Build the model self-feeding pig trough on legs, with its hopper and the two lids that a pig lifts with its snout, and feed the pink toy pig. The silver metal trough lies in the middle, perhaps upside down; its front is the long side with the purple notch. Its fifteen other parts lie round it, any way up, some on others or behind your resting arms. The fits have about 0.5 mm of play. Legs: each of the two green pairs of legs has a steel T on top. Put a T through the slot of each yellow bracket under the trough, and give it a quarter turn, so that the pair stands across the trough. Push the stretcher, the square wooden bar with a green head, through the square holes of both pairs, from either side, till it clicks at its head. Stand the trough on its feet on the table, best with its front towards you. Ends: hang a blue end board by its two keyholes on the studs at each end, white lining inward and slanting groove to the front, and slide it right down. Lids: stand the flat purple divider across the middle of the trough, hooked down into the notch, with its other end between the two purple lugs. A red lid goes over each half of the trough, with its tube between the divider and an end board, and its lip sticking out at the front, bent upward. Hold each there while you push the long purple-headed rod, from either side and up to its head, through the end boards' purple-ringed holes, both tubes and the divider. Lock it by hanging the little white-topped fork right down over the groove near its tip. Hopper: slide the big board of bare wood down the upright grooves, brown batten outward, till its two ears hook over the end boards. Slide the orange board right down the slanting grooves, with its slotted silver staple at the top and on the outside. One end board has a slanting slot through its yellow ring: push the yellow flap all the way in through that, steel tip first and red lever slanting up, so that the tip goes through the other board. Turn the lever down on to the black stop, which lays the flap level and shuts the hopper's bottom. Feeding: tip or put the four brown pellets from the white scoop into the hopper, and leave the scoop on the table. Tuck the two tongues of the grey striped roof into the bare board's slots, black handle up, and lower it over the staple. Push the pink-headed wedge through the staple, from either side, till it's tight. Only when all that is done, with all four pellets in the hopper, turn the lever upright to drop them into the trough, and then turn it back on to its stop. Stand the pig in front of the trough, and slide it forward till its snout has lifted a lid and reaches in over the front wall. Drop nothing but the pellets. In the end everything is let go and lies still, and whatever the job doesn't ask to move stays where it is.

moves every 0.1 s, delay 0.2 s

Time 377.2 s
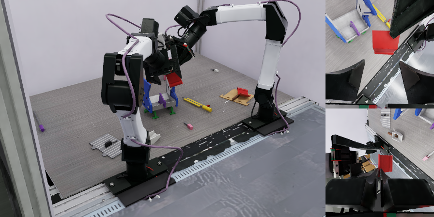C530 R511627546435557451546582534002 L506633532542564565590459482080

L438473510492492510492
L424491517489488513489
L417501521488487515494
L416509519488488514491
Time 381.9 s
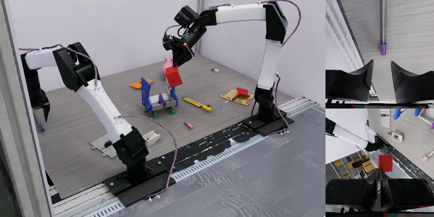C530 R511627546434557451546582534002 L382678527491598520590499544041

L495511506501496502500
L494509505501497502500
L492508505502498503500
L493509505502498502500
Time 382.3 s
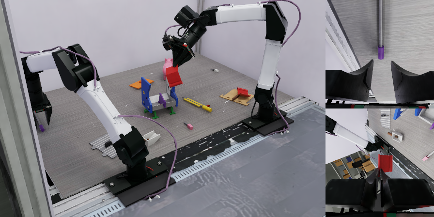C530 R511627546434557451546582534002 L383682527493598518589498546041

L494510505501498502500
L494509504
L495506504
L495503503502498502500
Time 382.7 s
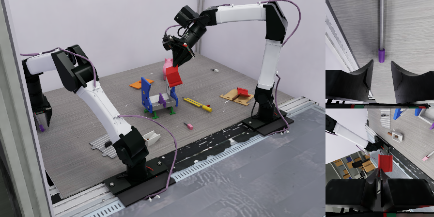C530 R511627546434557451546582534002 L383684528493598518589498546041

L495501503502498502500
L495501503502498502500
L495499504502498502500
L495499503502498502500
